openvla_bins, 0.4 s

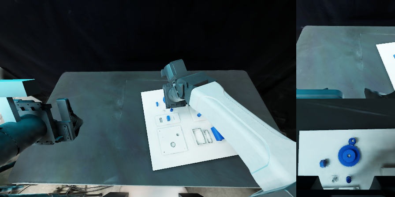R 111 38 535, -2 10 99, 99 -13 3, 30. L -235 73 335, 0 -30 95, 100 -2 -1, 74. Camera 552, -2 -51 -86

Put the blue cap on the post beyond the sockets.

130 135 135 124 129 128 100 128 128 128 128 128 128 255
